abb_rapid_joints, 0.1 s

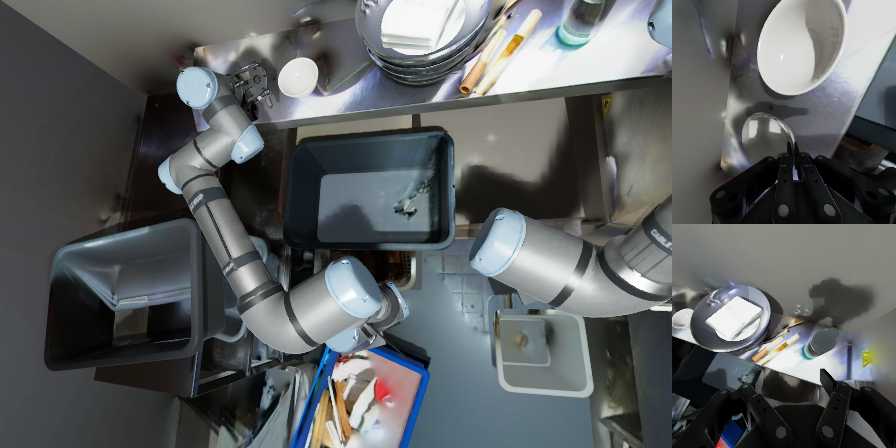R joints 44 -102 43 -52 -69 -41, 371 -362 721, 50 0 -87, -2 -100 -1, 87. L joints -77 -94 -77 -70 83 102, 653 290 467, 50 0 -87, -87 1 -50, 6. Camera -3 -1 1206, 29 21 -93, -27 -92 -29
T_ROB_R: MoveAbsJ [43.8,-102.1,43.0,-52.5,-69.3,-41.4], vmax, fine, tool0;
T_ROB_R: g_MoveTo 87.5;
T_ROB_L: MoveAbsJ [-76.6,-93.6,-77.2,-69.6,83.5,101.7], vmax, fine, tool0;
T_ROB_L: g_MoveTo 5.9;

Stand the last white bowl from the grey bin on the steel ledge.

T_ROB_L: MoveAbsJ [-76.6,-93.6,-76.8,-70.5,83.6,101.7], vmax, fine, tool0;
T_ROB_L: g_MoveTo 29.8;
